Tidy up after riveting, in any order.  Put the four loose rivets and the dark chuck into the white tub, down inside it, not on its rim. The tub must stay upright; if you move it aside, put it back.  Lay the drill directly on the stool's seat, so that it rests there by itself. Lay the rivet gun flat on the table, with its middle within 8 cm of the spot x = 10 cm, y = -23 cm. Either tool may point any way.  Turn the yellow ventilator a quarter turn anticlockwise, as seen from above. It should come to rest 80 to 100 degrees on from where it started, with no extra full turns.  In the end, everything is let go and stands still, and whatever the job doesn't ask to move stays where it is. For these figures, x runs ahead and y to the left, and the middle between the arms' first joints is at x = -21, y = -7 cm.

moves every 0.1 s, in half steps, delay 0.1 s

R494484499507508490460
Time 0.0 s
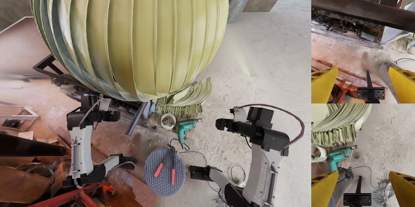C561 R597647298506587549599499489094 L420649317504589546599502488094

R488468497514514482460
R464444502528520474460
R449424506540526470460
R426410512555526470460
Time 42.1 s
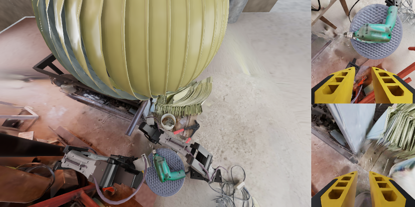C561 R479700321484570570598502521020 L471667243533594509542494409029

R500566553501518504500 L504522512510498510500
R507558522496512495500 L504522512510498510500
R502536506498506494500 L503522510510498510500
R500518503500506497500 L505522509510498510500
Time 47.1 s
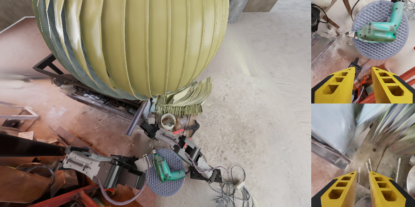C561 R481719327495573568599498510020 L471670244529595512542499409029

R490508500
R498508501
R498508501
R496508498
R495508496
R493508498
R495508496
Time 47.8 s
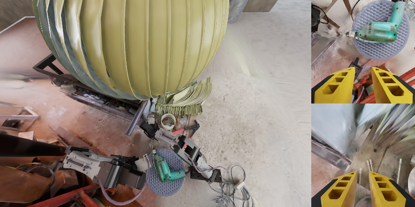C561 R481719327495573569600498510020 L471670244529595513542500409029

R495508496
R495508496
R495508496
R495508496
R495508496
R495506496
R498506497
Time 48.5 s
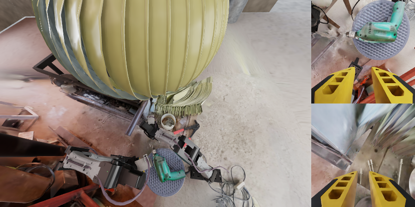C561 R480719327494573569599498510020 L471670244529595513542500409030

R498506497
R498506497
R498512497497500500495
R499516496496500498495
R500516497496500498492
R500516497498500497493
R500514497498500497495
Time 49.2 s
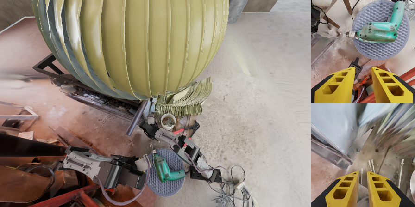C561 R480719327493573568599499511011 L471670244529595513542500409030

R502514496498500497495
R503516498498500497495
R503514498
R503514498
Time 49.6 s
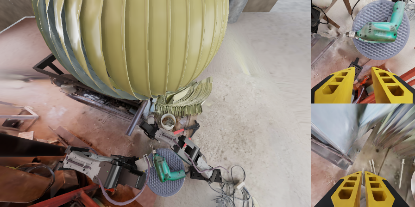C561 R480719327493573568599499511004 L471670244529595513542500409030

R503514498
R506478488501498492506
R509442478506496485500
R519414475505492486500
R521388474502488493500
R520348477496482505500
R520318477490478513500
